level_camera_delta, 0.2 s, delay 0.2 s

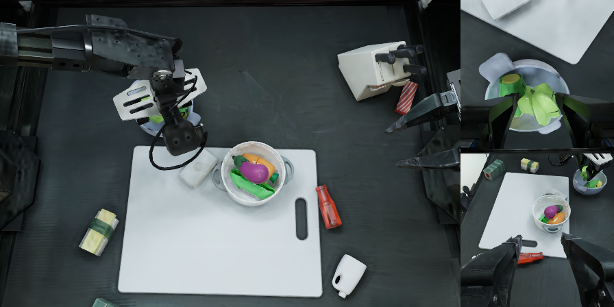R 241 524 206, -88 45 -10, -12 0 99, 42. L -124 694 342, -16 98 10, -89 -10 -44, 44. Camera 761, 1 94 35, 100 -1 0

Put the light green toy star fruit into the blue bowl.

R500500500 L495513498500499502456
